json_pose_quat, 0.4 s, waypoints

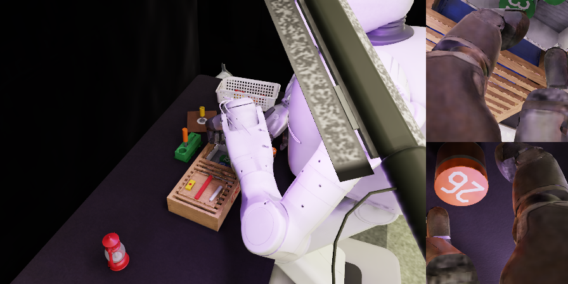R 221 -106 39, 5 -6 -100, -76 -64 0, 50, tips -53 -65 201, -51 -127 202, -26 -77 96, -5 -81 91, 14 -87 80. L 351 24 112, -6 -8 -99, 96 -27 -3, 21, tips -41 81 194, -41 110 194, -22 72 103, -2 75 100, 16 82 88. Camera 82 756 804, 30 -69 -66, -91 -40 1
{"right": {"position": [0.221, -0.106, 0.039], "rotation": [0.015, 0.906, -0.422, 0.035], "gripper": 0.050, "thumb": [-0.053, -0.065, 0.201], "index": [-0.051, -0.127, 0.202], "middle": [-0.026, -0.077, 0.096], "ring": [-0.005, -0.081, 0.091], "little": [0.014, -0.087, 0.080]}, "left": {"position": [0.351, 0.024, 0.112], "rotation": [0.016, 0.797, 0.602, -0.047], "gripper": 0.021, "thumb": [-0.041, 0.081, 0.194], "index": [-0.041, 0.110, 0.194], "middle": [-0.022, 0.072, 0.103], "ring": [-0.002, 0.075, 0.100], "little": [0.016, 0.082, 0.088]}}

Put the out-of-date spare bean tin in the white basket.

{"right": {"position": [0.223, -0.105, 0.026], "rotation": [0.019, 0.904, -0.425, 0.039], "gripper": 0.049}}
